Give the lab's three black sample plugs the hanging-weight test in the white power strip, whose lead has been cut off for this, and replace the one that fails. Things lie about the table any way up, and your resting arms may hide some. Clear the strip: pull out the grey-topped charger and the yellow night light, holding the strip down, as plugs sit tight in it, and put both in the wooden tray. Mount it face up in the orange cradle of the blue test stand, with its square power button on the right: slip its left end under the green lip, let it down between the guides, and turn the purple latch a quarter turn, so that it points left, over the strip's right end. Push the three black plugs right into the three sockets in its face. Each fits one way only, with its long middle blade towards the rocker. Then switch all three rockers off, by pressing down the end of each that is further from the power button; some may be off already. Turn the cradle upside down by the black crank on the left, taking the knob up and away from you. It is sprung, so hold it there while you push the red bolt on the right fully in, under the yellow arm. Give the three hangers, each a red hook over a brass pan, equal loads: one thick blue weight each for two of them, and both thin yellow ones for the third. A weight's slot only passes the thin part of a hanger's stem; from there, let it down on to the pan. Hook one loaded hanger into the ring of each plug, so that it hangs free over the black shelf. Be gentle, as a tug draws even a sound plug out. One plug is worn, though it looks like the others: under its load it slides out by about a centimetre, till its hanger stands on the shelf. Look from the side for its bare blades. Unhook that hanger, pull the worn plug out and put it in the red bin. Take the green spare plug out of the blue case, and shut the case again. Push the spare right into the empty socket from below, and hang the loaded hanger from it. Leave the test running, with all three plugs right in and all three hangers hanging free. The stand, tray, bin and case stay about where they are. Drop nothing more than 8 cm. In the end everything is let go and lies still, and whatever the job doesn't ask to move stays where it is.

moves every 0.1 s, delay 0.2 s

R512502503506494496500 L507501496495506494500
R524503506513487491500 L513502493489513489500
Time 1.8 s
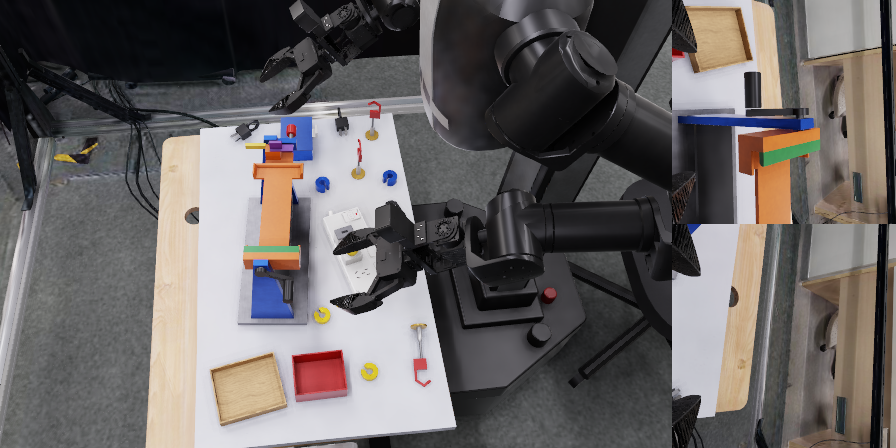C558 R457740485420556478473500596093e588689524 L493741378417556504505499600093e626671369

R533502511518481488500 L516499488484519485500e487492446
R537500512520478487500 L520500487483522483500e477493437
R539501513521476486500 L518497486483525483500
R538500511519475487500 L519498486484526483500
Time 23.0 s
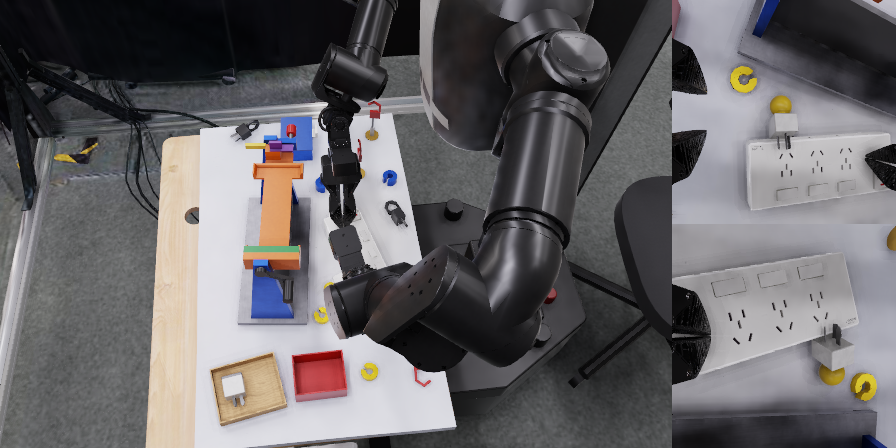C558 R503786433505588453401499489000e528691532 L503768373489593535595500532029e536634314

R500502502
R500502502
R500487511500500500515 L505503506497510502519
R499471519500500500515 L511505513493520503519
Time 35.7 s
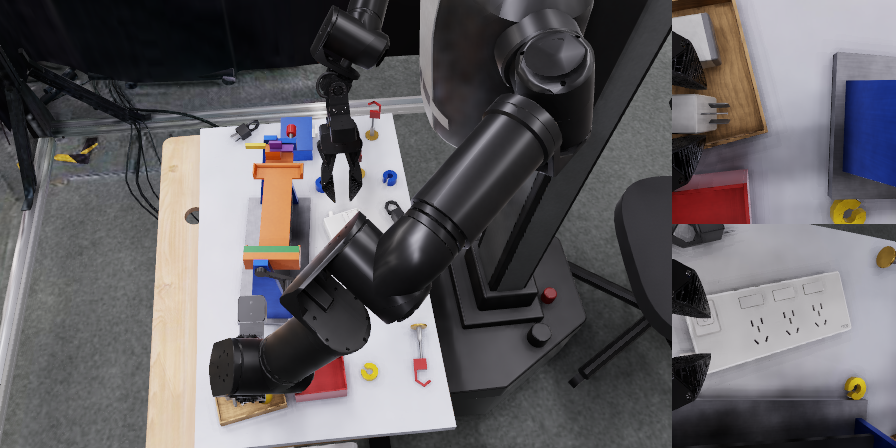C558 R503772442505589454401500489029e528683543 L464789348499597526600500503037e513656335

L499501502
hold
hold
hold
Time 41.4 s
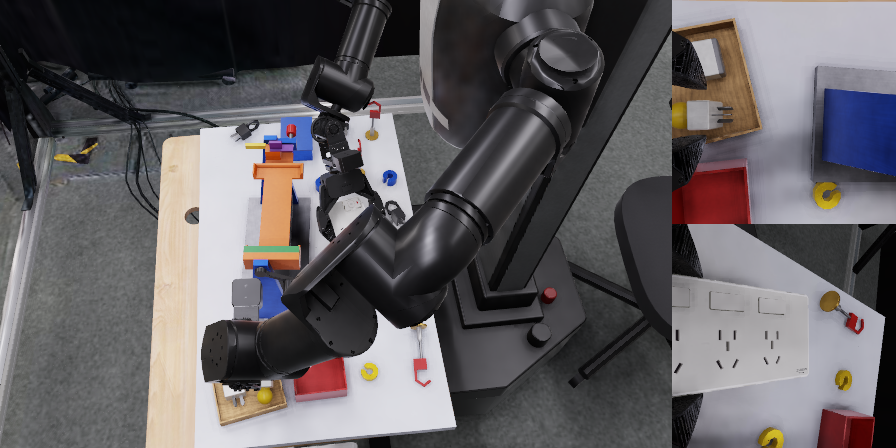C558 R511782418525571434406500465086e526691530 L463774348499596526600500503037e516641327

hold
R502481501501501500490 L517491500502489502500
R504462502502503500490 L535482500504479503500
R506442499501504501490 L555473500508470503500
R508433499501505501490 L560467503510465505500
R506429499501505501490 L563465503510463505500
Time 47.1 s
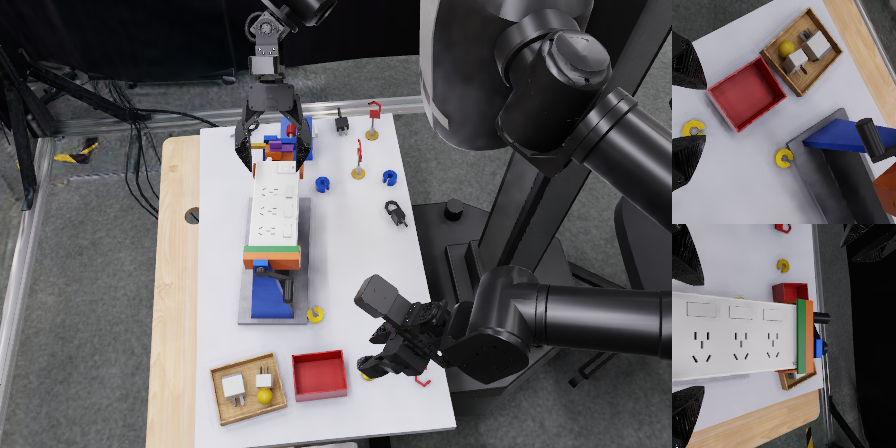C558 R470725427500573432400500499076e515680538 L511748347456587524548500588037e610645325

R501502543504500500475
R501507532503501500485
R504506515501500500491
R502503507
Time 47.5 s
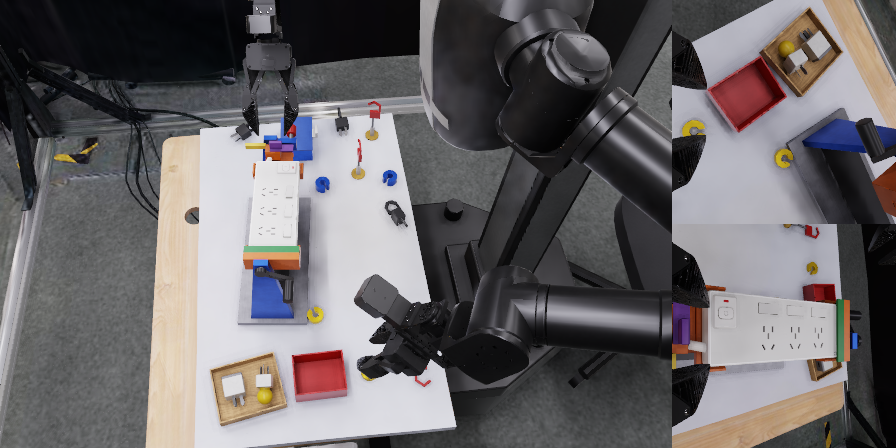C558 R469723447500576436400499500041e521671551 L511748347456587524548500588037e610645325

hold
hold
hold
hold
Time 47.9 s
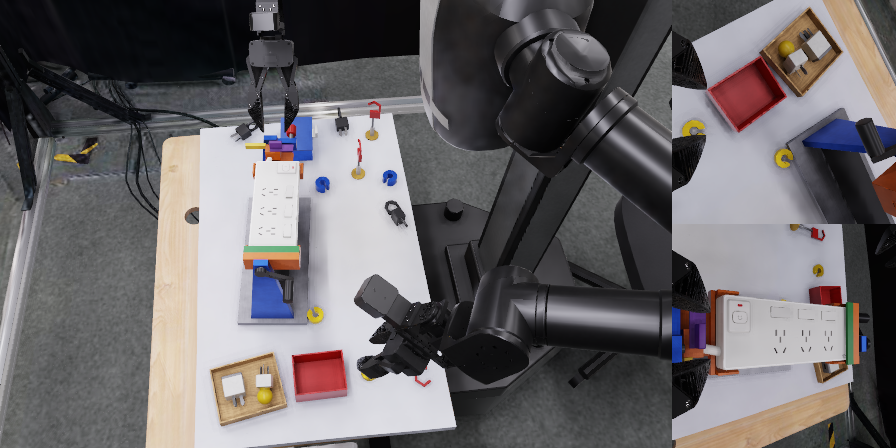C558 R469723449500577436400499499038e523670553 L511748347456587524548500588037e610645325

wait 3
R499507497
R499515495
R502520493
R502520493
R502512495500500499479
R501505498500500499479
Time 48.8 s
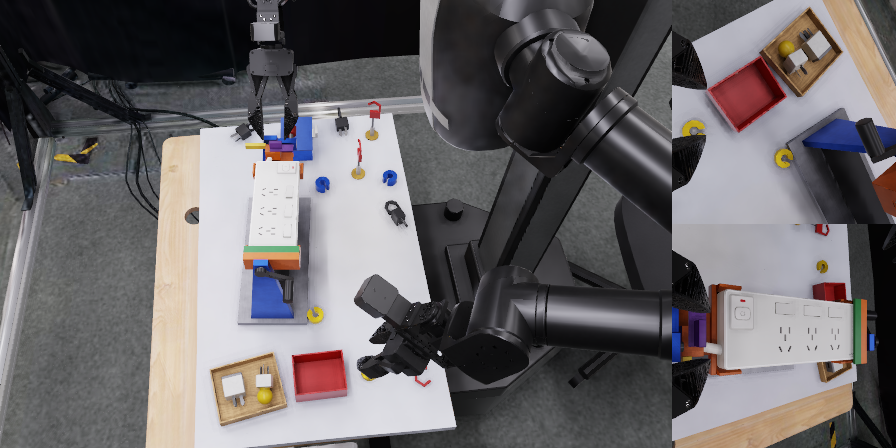C558 R469729447499577436400498500038e523672552 L511748347456587524548500588037e610645325

R500501499500500499484
R500501499500500500493
R500501499500500500493
R500501499500500500493
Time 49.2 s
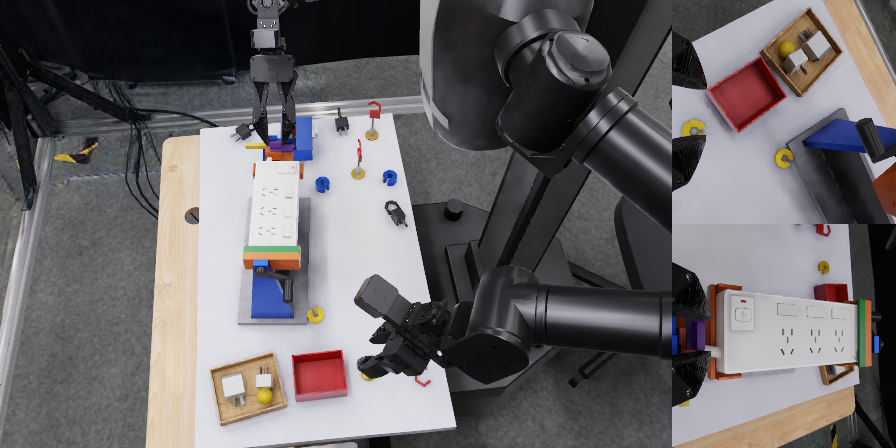C558 R469730447500577436400499499025e523673551 L511748347456587524548500588037e610645325

R499501499500510500490
R499501499500519500490
R498500499499526500490
R498500499499530500490
R498500499500532500490
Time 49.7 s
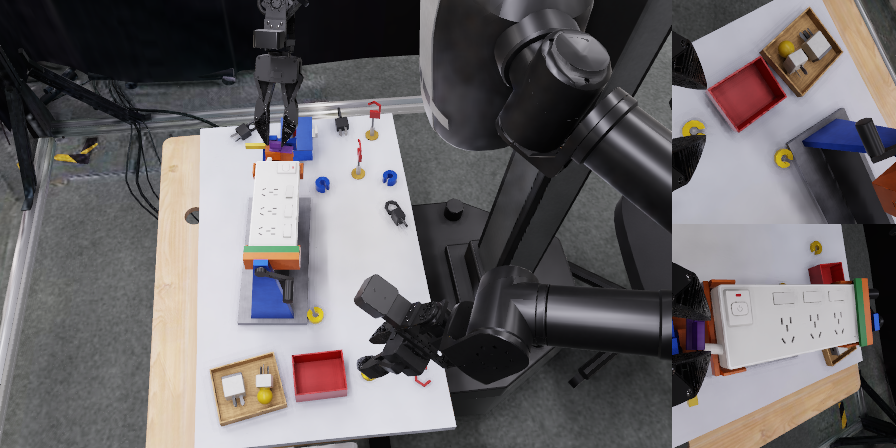C558 R469730447489577437401500517025e527677548 L511748347456587524548500588037e610645325

R498500499499532500490
R498500499499533500490
R498500499499533500490
R498500500499532499490
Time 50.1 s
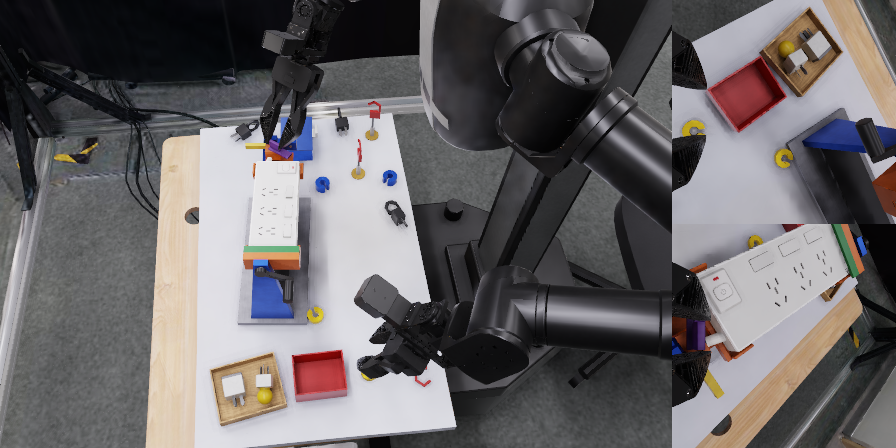C558 R468730446459577451422499563025e541694532 L511748347456587524548500588037e610645325

R497500501499536499490e531518446
R497500501499540499490e542517432
R498501501498543499490e545511431
R500501501498538499490e538504444
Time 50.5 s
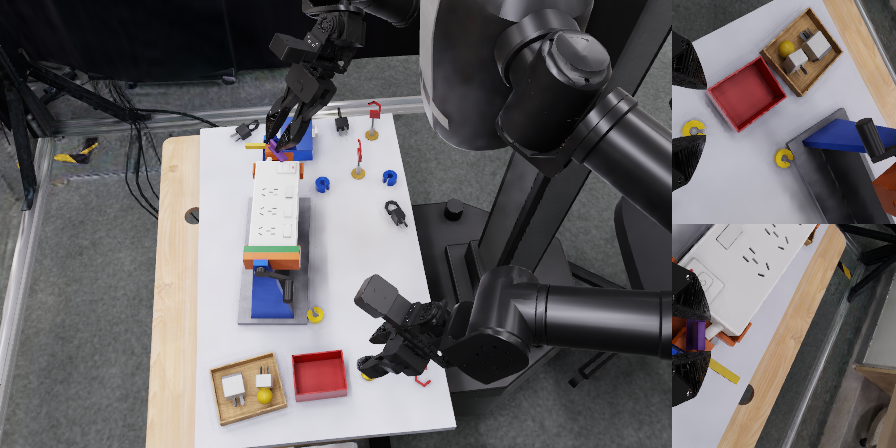C558 R467730446443576470451498587025e553701514 L511748347456587524548500588037e610645325

R502501500499530499490
R501501500500520499490
R502501500500515499490e501500494
R502501500501507500514
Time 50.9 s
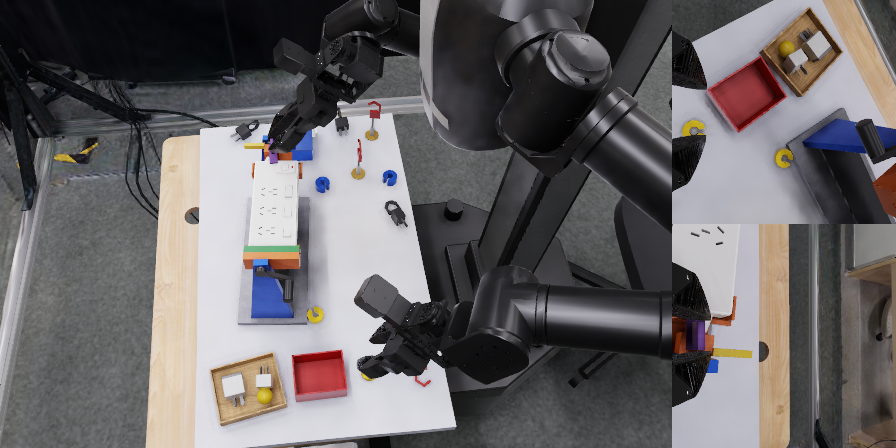C558 R466730447435576495492500600025e564703497 L511748347456587524548500588037e610645325

R501501499501501500513
R500500499500499500511
hold
hold
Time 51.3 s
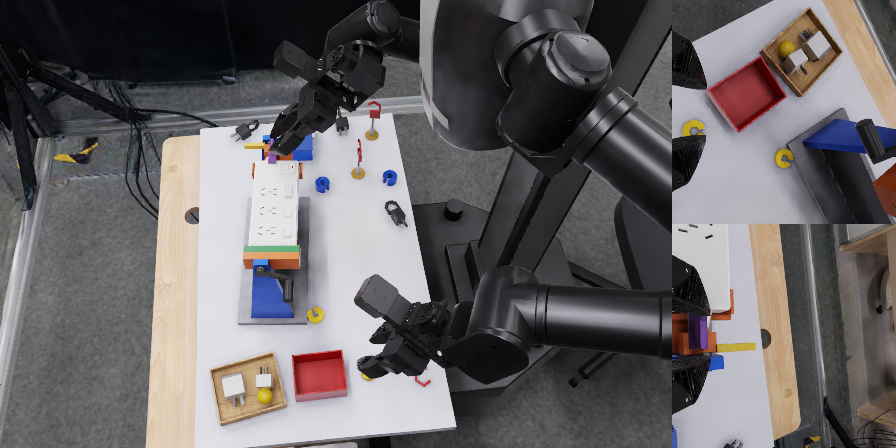C558 R466731447435576501502500600036e564703496 L511748347456587524548500588037e610645325

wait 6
R501486502 L504506517498502498500
R502471504 L508512535495505495500
R488472527e480502507 L511516557494509493500
R475484549e481502510 L512517564493511492500
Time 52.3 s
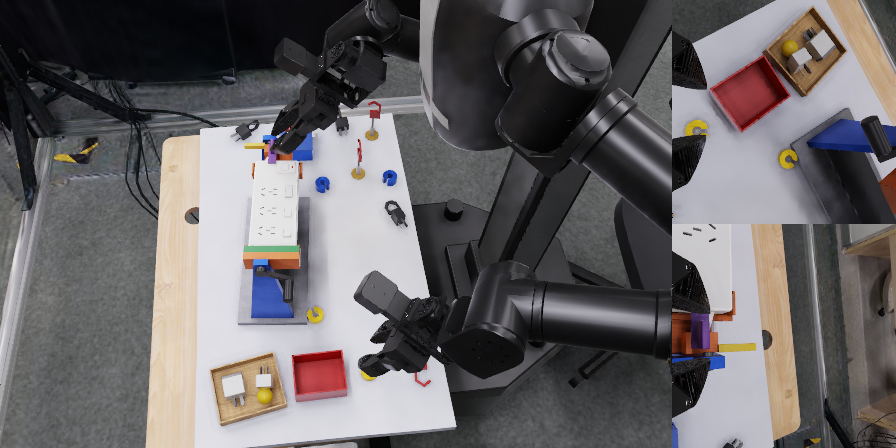C558 R467727447436577501500500600037e563703496 L512750350458588521549502587037e607646323

R472497570500505499500 L513518569494513492500
R476504570497507498500 L512518567493513492500
R493521569493513493505e505495547 L512519568492512492500e459589539
R510533564489518488505e521492547 L510519577493513492500e452596557
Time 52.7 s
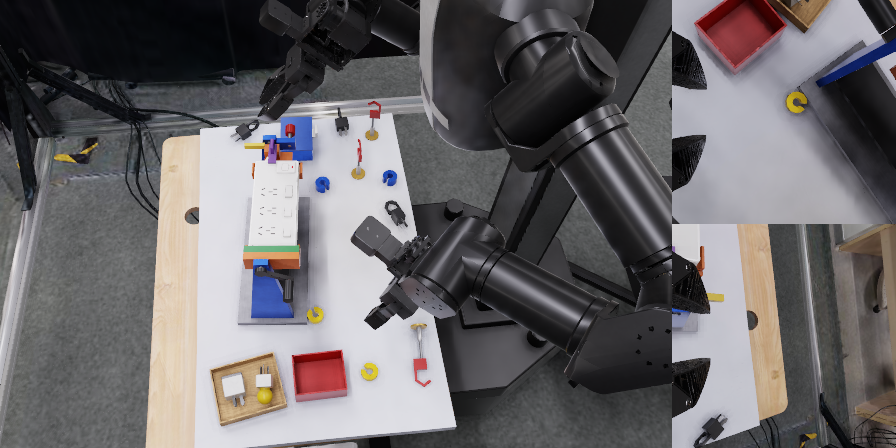C558 R460722465437577499501503600037e558704500 L518757372471595515560505580037e590658320

R529545553486521484506 L507518586494514492500e433581558
R538549544483523483500 L505518581494514492500
R545552537482525481500e543488512 L509522571490513491500e426543558
R546552537483527480500e537486516 L513524577489515490500e416531561
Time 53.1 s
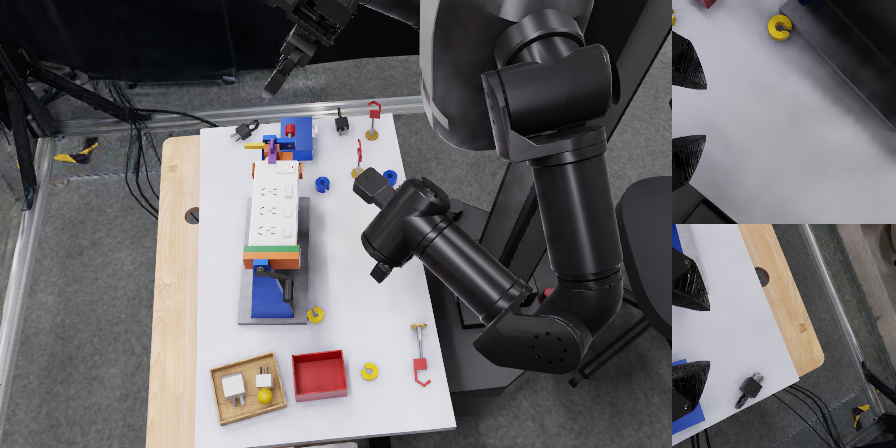C558 R464734487449586498527518595042e565701514 L524764396484598509570505571037e572686335

R546552536486527479500 L515525579489516489500e401514562
R545550534486528478500 L515525572487516490500e404501569
R543547531487529478505e513493507 L512524560487515492500e425497575
R541545531488530477505e509493513 L509521553489513494500
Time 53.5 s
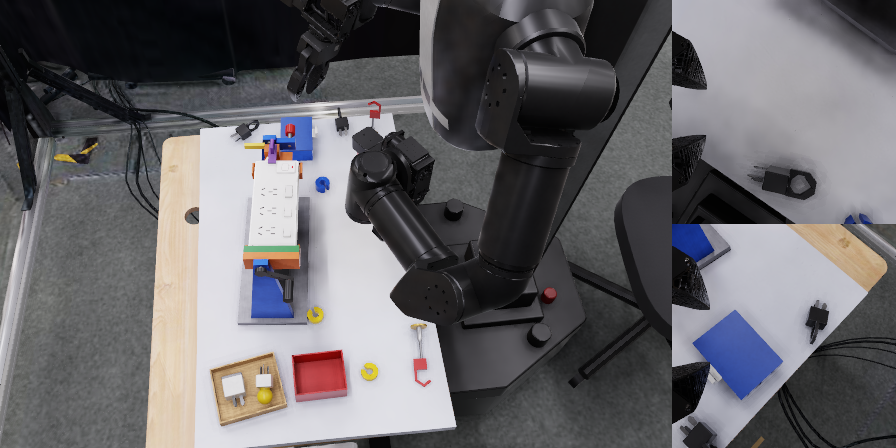C558 R480754501472595490565526571044e578697516 L529772424498600500580501560037e546696355

R539541527491525478505 L506515538493508496500
R534536523492523480500 L505510529495506497500
R524526517493519486500e499496512 L502505514497503498500e480488523
R517519512495514489500e500494519 L501501506e479487507
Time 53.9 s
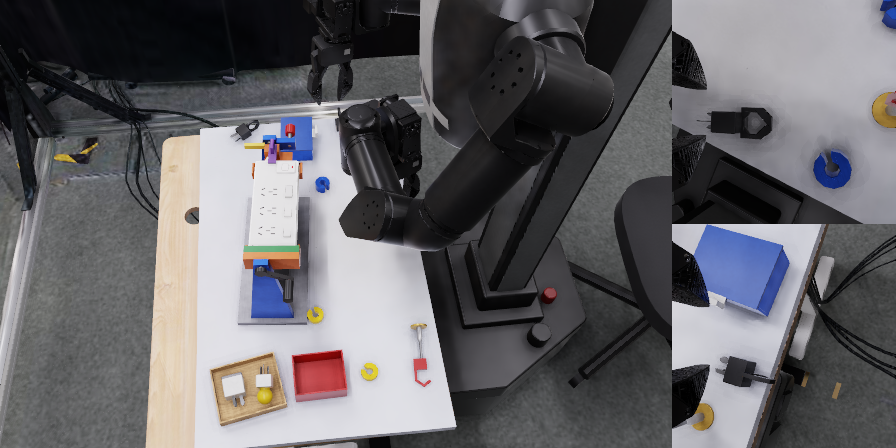C558 R495770512496598481592511537048e581695518 L533779442506599488588501547037e527695380

R512511507498506493500 L495501497
R507506501499501497500
R502502499
R502501499
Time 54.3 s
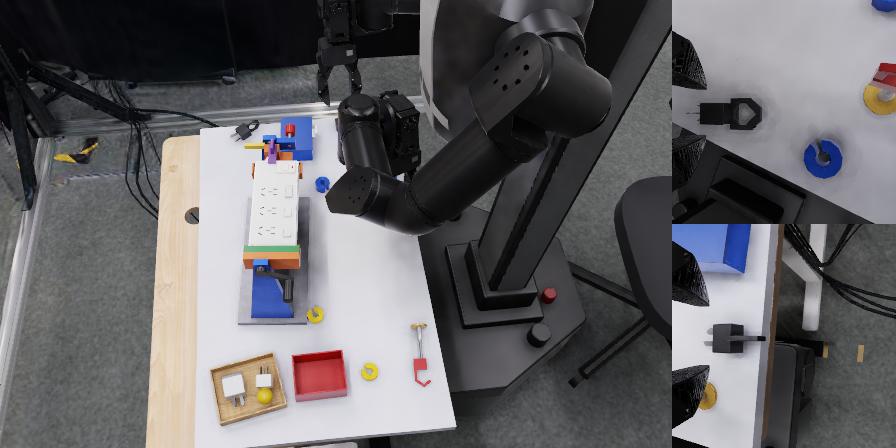C558 R500776517504597475598501520049e580694522 L533780445507599486589500546037e522692385

R502501499
R502501499
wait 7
L500511499
L501522498
L502526496
L503524497e500500506
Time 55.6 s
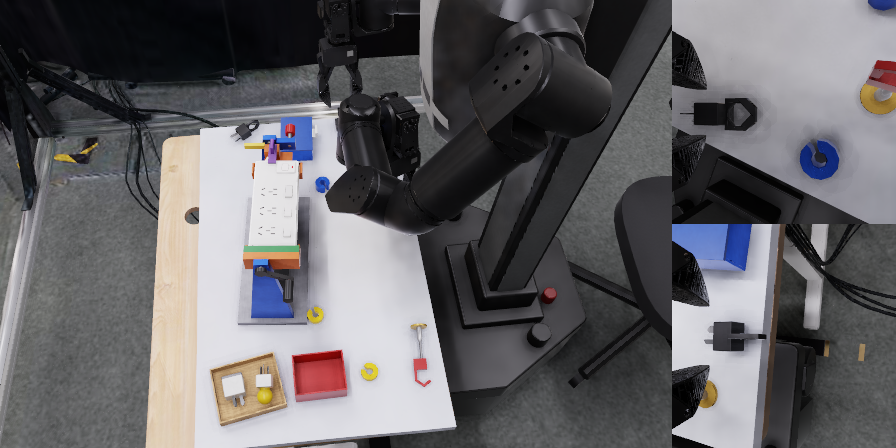C558 R501777516505597475598501521049e580694522 L533783445506599486589501546037e522692386

L502514498500500500472e498498503
L500505497499500501472
L500501498500500500478
L500500499500500499489
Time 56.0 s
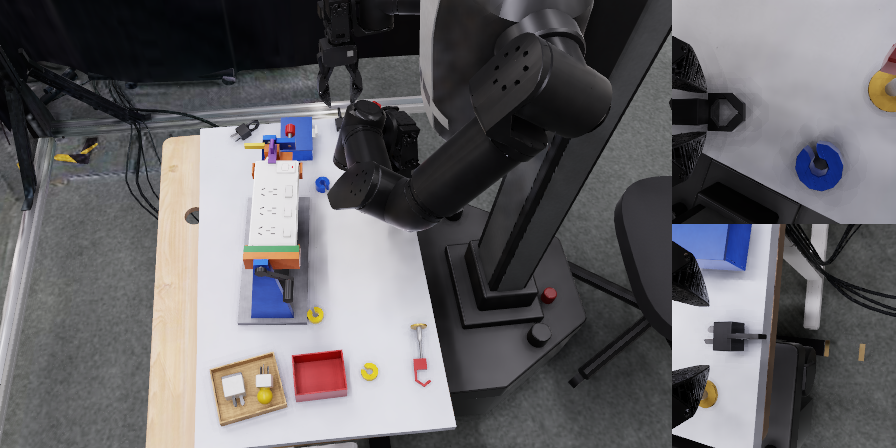C558 R501777516505597475598501521049e580694522 L534790444506599486589501546022e523692387

L500500498500500500489
L499500498499500500489
L500489499
L500478499
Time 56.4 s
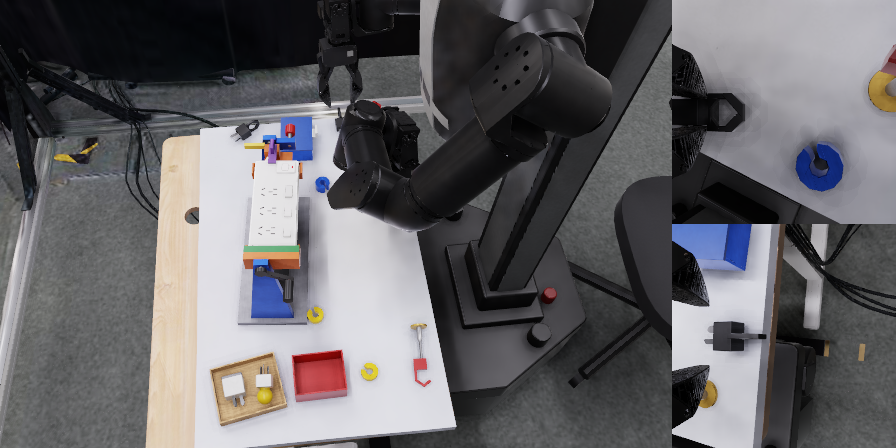C558 R501777516505597475598501521049e580694522 L534790444507599486589500546022e523692387

L499473500
L498473499
L499484499e489492493
L499495500e491494496
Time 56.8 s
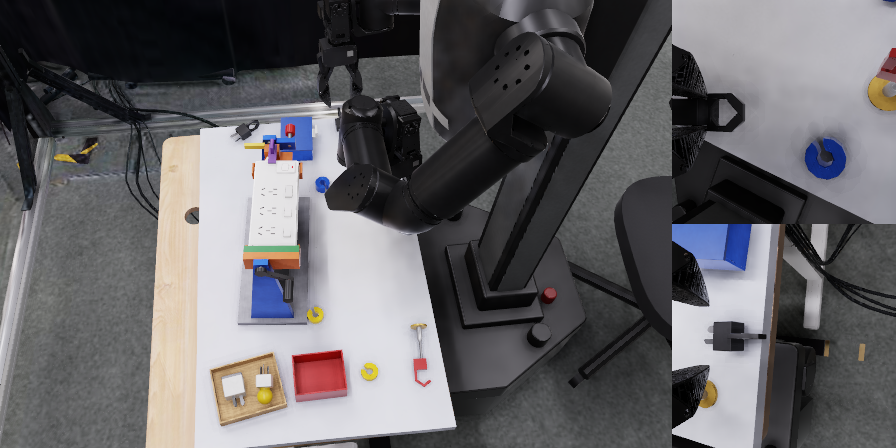C558 R501777516505597475598501521049e580694522 L534782444507599485589500545022e521691385

L498500497
hold
hold
hold
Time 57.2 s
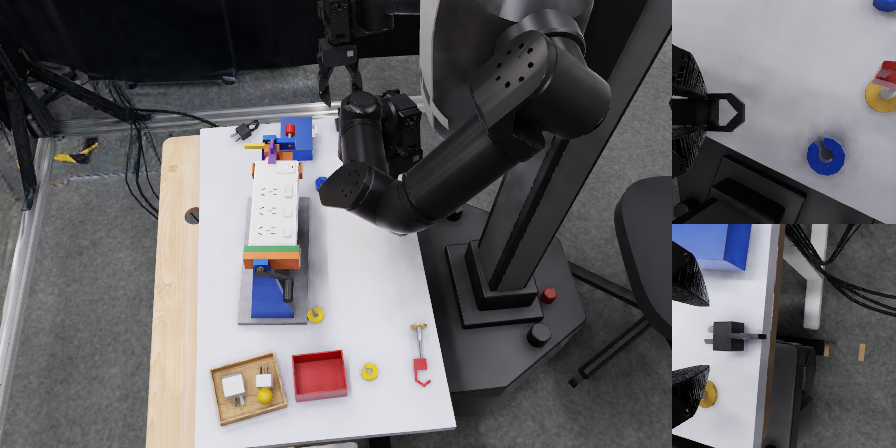C558 R501777516505597475598501521049e580694522 L534779444507599486589500546022e519689383

L492488487
L484476475
L473465463501499502490
L470459458501498503490e472464451
L469456455502497505490e473456447
L466456453501497507490
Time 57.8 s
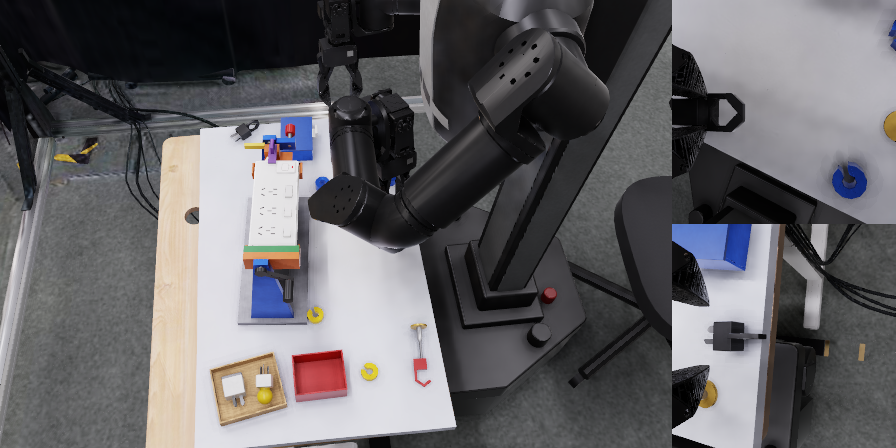C558 R501777516505597475598501521049e580694522 L528768434507599486589500546022e515684372

L470457454502495510490
L469456456504492513490
L470455456507489518490e519458434
L469454456508486523490e531456433
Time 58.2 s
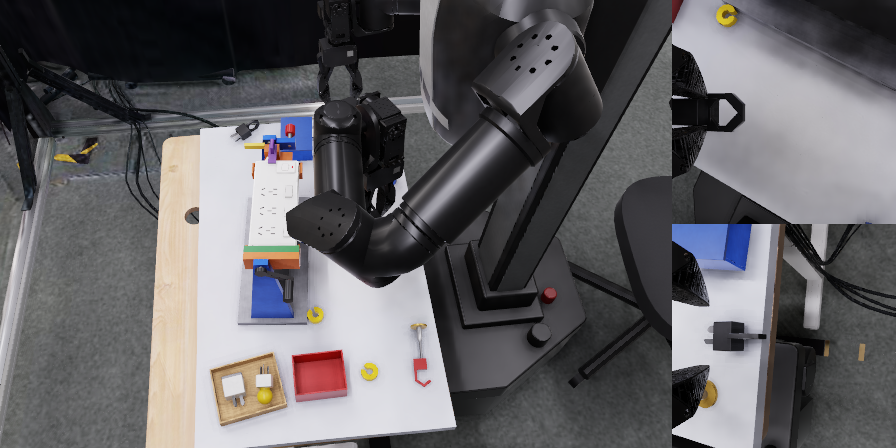C558 R501777516505597475598501521049e580694522 L516751416497599489585508552022e511669350

L474457459508484526490
L478463464510482528490
L479468471512482528490
L480472475512483527490
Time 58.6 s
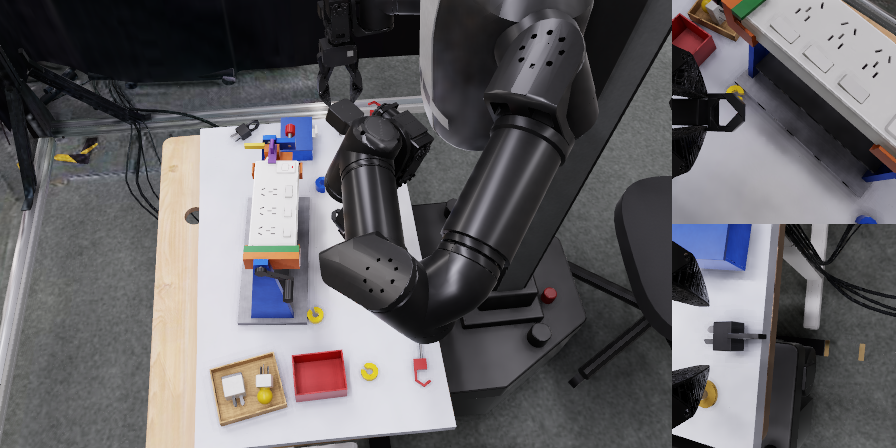C558 R501777516505597475598501521049e580694522 L502734400464593496566528570022e525656326

L477478483514484527490
L477484489516486526490
L475492498517488524490
L471498504518489524490
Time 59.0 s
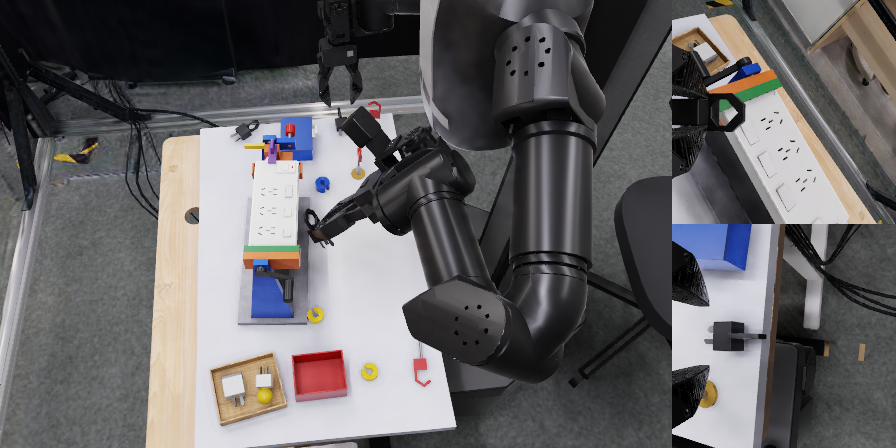C558 R501777516505597475598501521049e580694522 L487720392424565501529533590022e548653314

L465504513519490525490
L463508518520492525490
L467514518517493521490
L471518514513494518490e498551535
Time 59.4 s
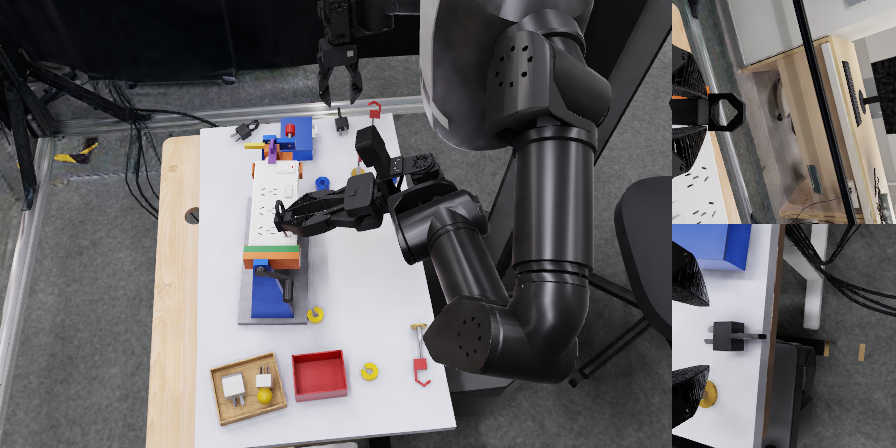C558 R501777516505597475598501521049e580694522 L472716397405530503506511599022e552663318

L483518508507497510490e506535524
L494520500502498503490
L498510498
L499504500
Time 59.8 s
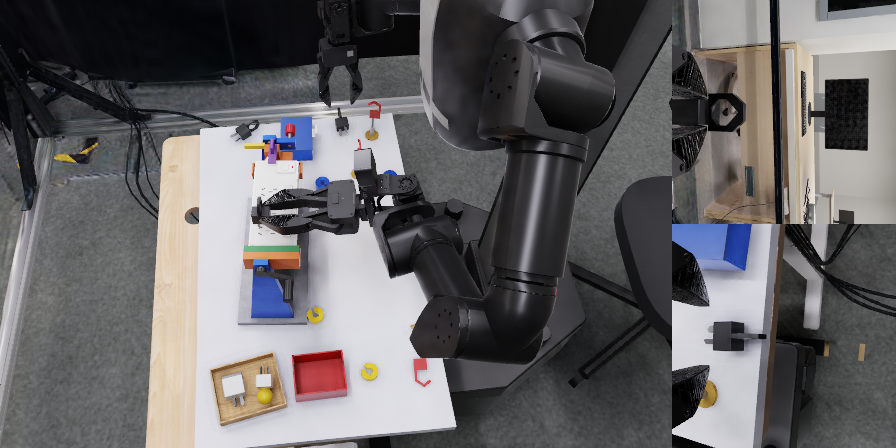C558 R501777516505597475598501521049e580694522 L465722401401515501500500600022e550677327

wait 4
L500501500
L501503500
L501504500
L500505500
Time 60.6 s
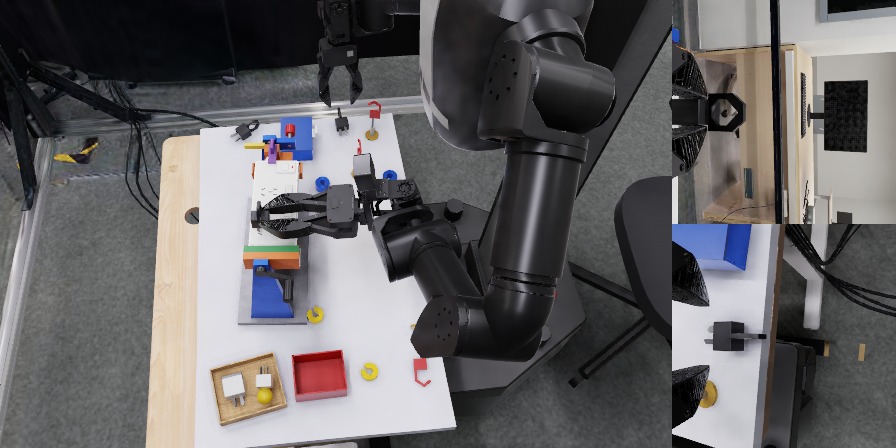C558 R501777516505597475598501521049e580694522 L464724401401514500500500600022e550678328

L500504500
L500504500e508504502
L500504500e509504502
L501505498
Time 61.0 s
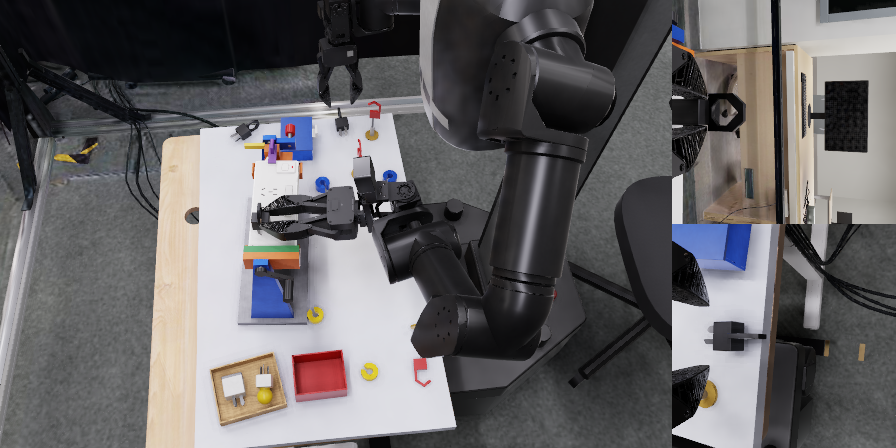C558 R501777516505597475598501521049e580694522 L464725401401514501500500600022e551679329

L500504499
L500504499
L500503499
L500503499
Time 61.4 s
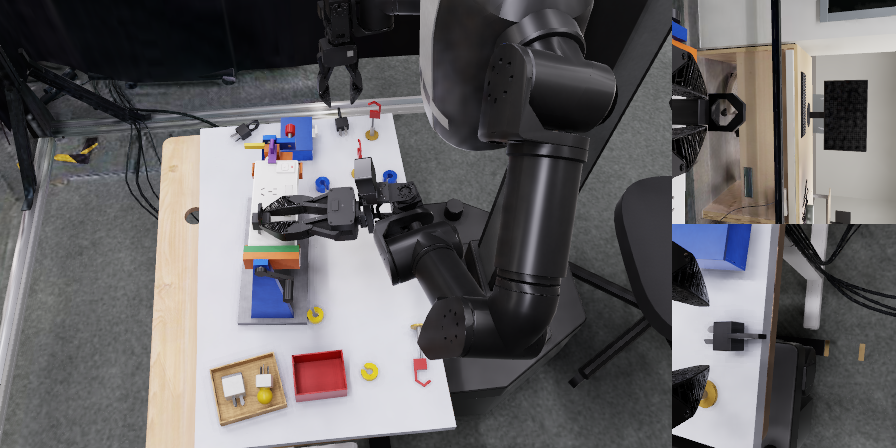C558 R501777516505597475598501521049e580694522 L465726401401513500500499600022e553680329

L500503499
L500503499
L500503499
L500503499
L500499498
L499495497
L499494498
L499496499
L500501499
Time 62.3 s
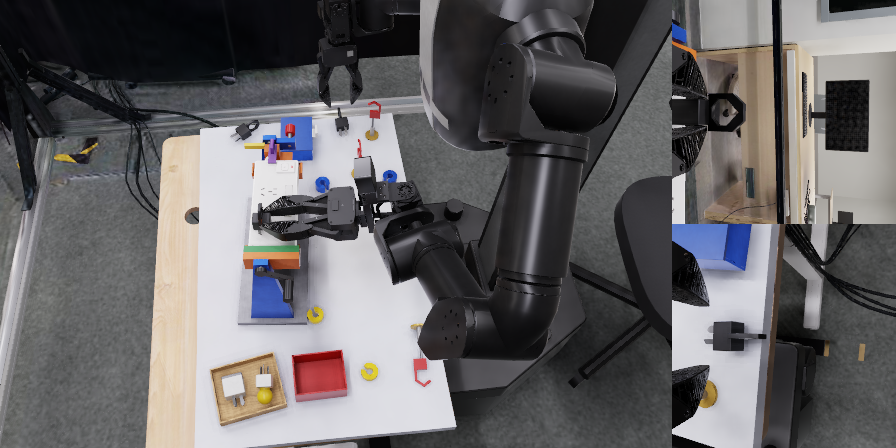C558 R501777516505597475598501521049e580694522 L465725401401514500500500600022e553680329

L500504498
L500506498e507504502
L500507499e508505503
L501507499
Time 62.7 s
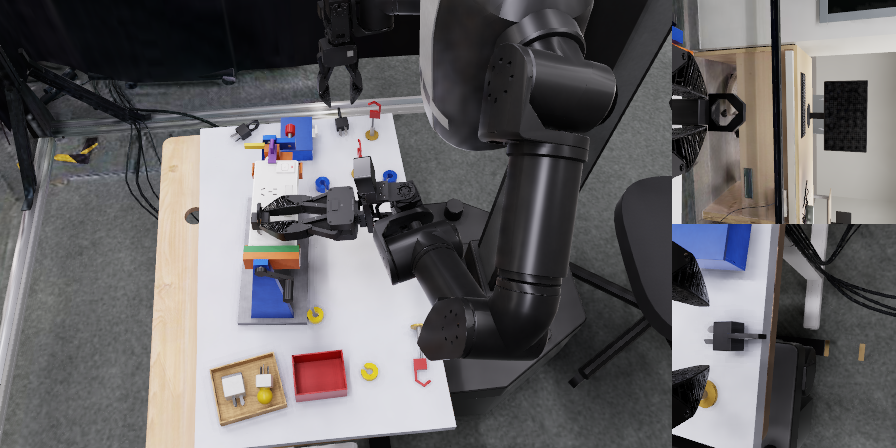C558 R501777516505597475598501521049e580694522 L464725400401513500500499600022e553680329

L501506499
L501506499
L501506498
L501506498
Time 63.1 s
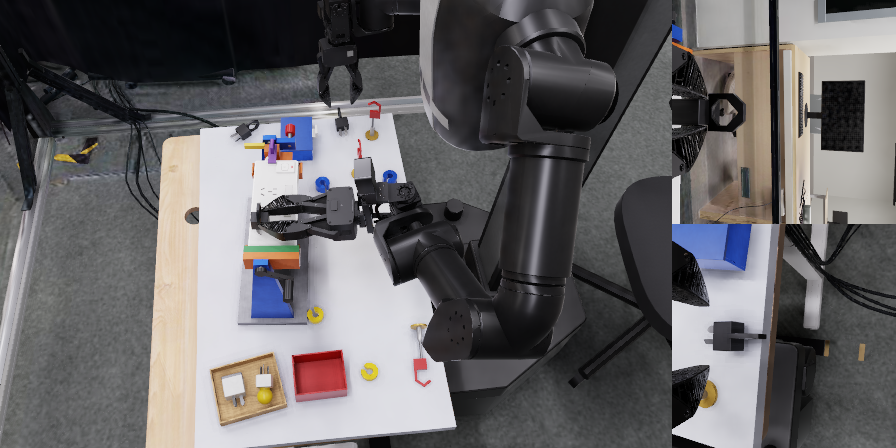C558 R501777516505597475598501521049e580694522 L464725401401512500500499600022e555681329

L501506499
L501506499
L501506498
L502502498
L503498498
L503498498
L501498498
L501502499
L500504499
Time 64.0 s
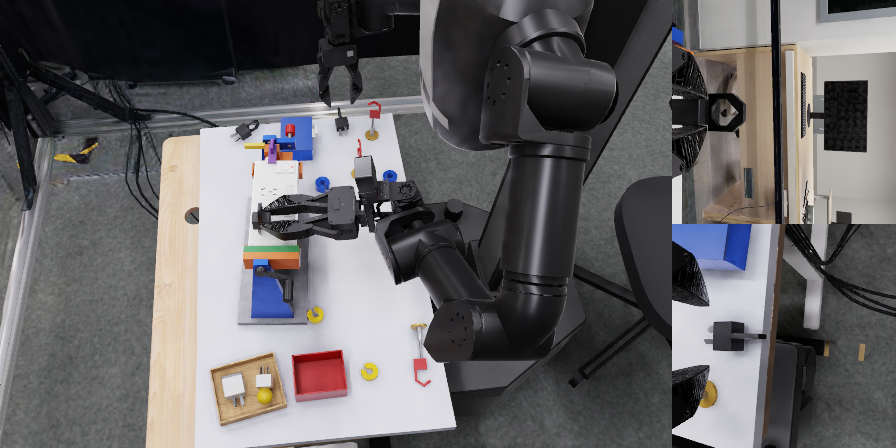C558 R501777516505597475598501521049e580694522 L465725400401514500500500600022e555680329

L500506499
L501507500e507504503
L502507500e507503502
L502507499
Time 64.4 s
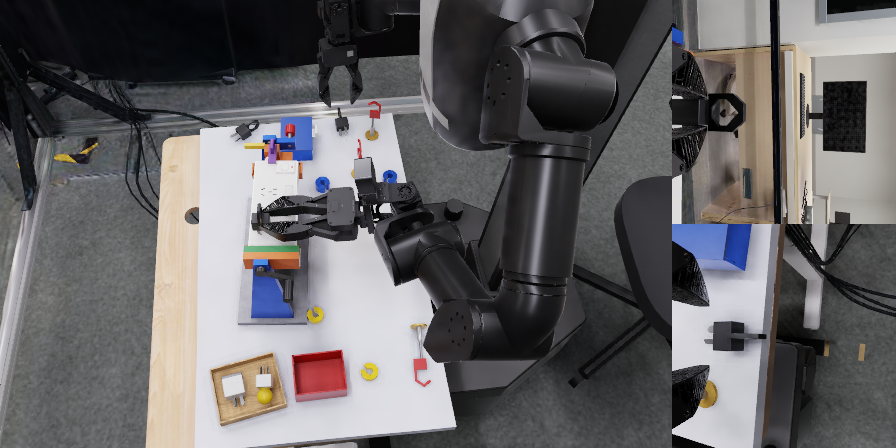C558 R501777516505597475598501521049e580694522 L464725400401513500500499600022e555680329

L502507499
L502504498
L501502498
L501502498
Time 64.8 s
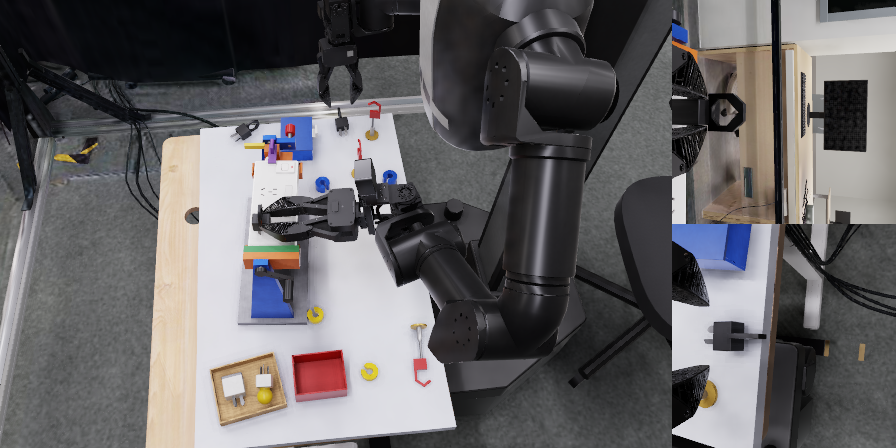C558 R501777516505597475598501521049e580694522 L465726400401513500500499600022e556681330

L501503498
L501503498
L501502498
L501502498
L501502498
L501502498
L501502498
L501502498
L501502498
L501505499
L501508499
L501511498
L501514498
L501515498
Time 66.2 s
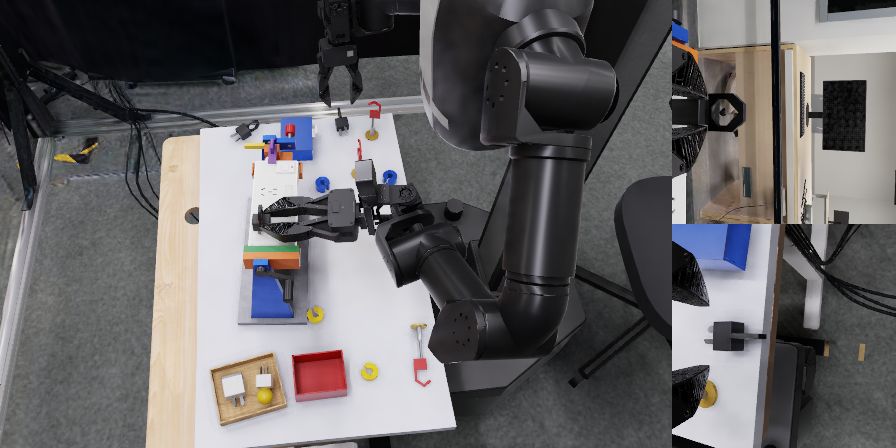C558 R501777516505597475598501521049e580694522 L465726400401513500500499600022e556682330

L501513498
L501513498
L501513498
L501512498
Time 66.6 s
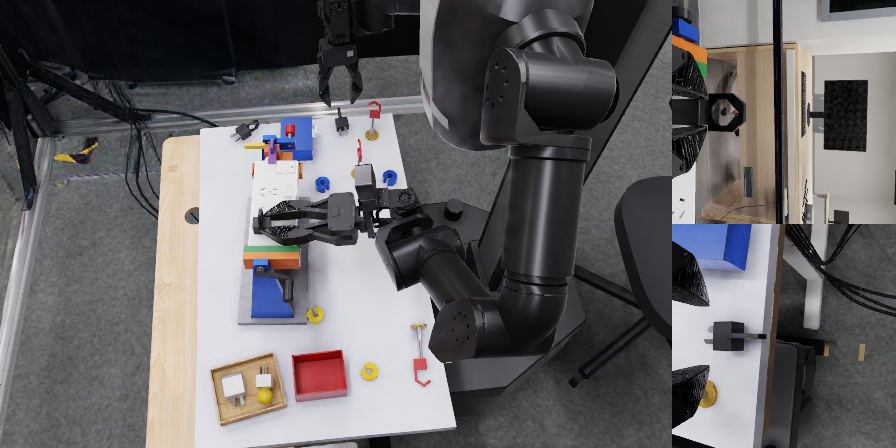C558 R501777516505597475598501521049e580694522 L465729400401513501501499600022e556683331

L501513498
L500500500500500500490
hold
hold
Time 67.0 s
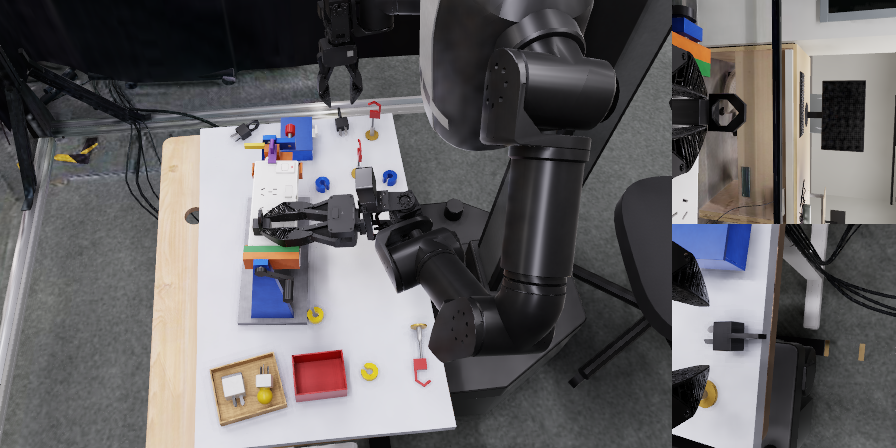C558 R501777516505597475598501521049e580694522 L464730400401511501500498600022e556684332

hold
hold
R500511498 L500501500500500500514
R501522496 L500501500500500500506
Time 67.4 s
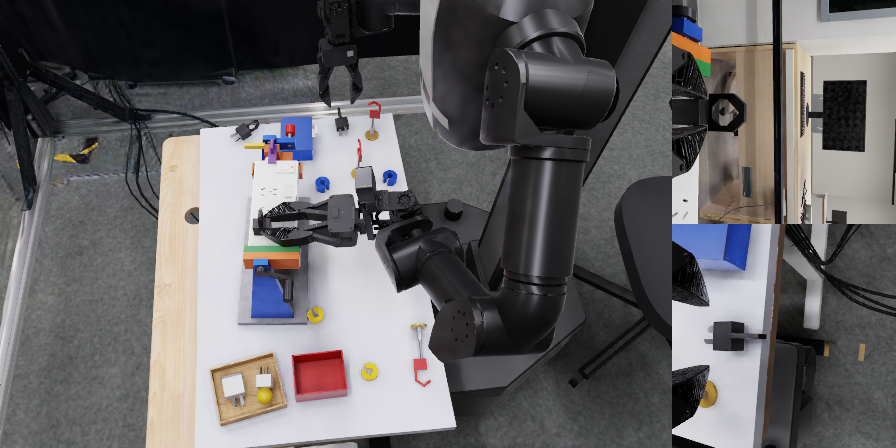C558 R501777516505597475598501521049e580694522 L464730400401512501500499600022e557683332

R501526494e496496513 L510495500500500500508
R500524493e496494518 L520488502499500499500
R503523496 L526486497495506493506
R504523494 L525486490492512489505
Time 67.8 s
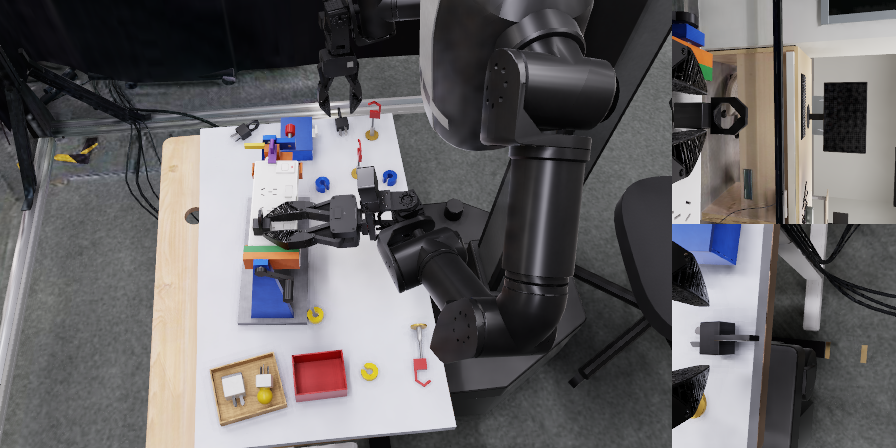C558 R501786515504597475598501520049e578694524 L468729400401513500500500600030e558679328

R500513498500500500470 L514489476487518484500
R498503499500500500470e497495513 L505493471484522480500
R497488496500500501477e503492515 L498490465482523481500
R500477493501499500489 L496489466483523482500
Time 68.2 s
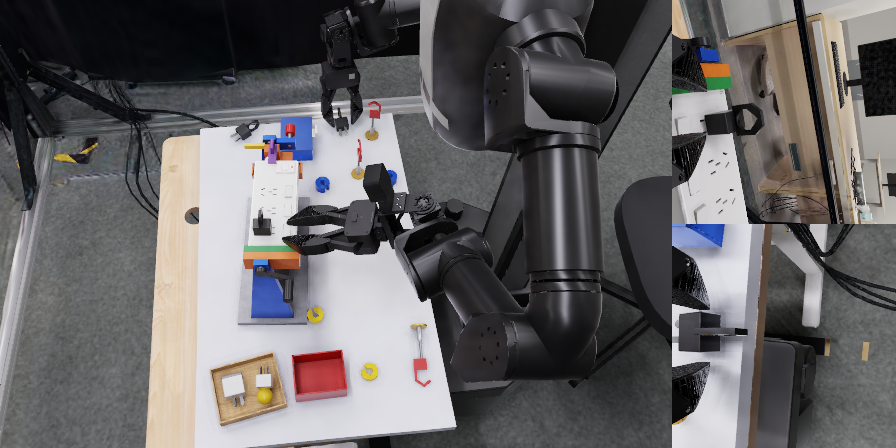C558 R502792513505597475598500520038e577694526 L476729395408535516521511597034e561663317

R500472490500499500489 L494489465484525484500
R498472490500499501489e508492509 L493488465485527485500
R498483495e503491514 L492490463488529487500
R501494498 L490491464492530489500
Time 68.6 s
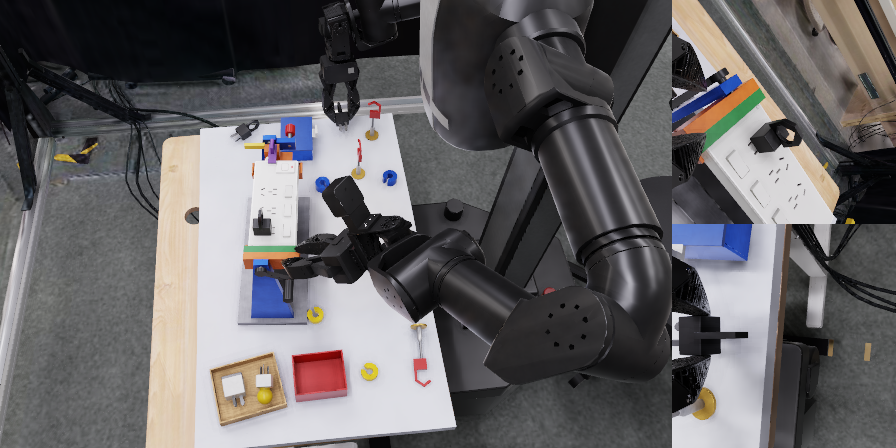C558 R501782510504597475598501519032e579691530 L479730381438569537565519574034e567635308

L491501468496532491500
L491508475499533492500
Re496493514 L493517486502530493500
Re496492517 L493520493505527494500
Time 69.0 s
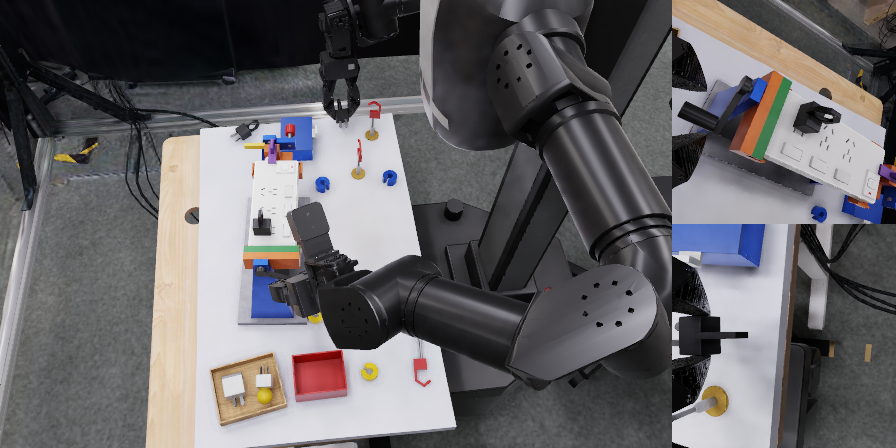C558 R502780510505597476598500521032e580689533 L479730370473579555594509534034e565633308

L495518498505521496500
L494515498503516497500
L495507500502508499500e489522507
Re498497506 L495502501e498512503
